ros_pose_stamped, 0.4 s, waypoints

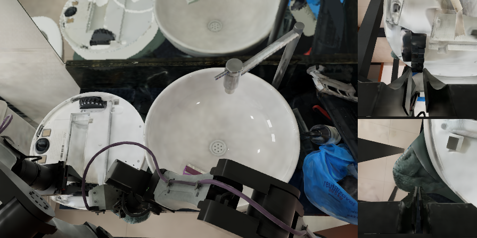R 131 189 72, -6 54 -84, 98 21 6, 3. L 165 335 127, 1 -24 -97, 100 3 1, 19. Camera -2 7 930, 41 8 -91, 3 -100 -7
right_pose: {position: {x: 0.1315, y: 0.1888, z: 0.0723}, orientation: {x: -0.597, y: -0.751, z: -0.199, w: 0.199}}
right_gripper: {position: 0.0034}
left_pose: {position: {x: 0.1647, y: 0.3353, z: 0.1275}, orientation: {x: 0.691, y: 0.712, z: -0.082, w: 0.088}}
left_gripper: {position: 0.0186}

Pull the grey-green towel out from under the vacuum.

right_pose: {position: {x: 0.1311, y: 0.1965, z: 0.0442}, orientation: {x: -0.597, y: -0.751, z: -0.198, w: 0.200}}
right_gripper: {position: 0.0026}
left_pose: {position: {x: 0.1634, y: 0.3365, z: 0.1268}, orientation: {x: 0.701, y: 0.706, z: -0.069, w: 0.071}}
left_gripper: {position: 0.0340}
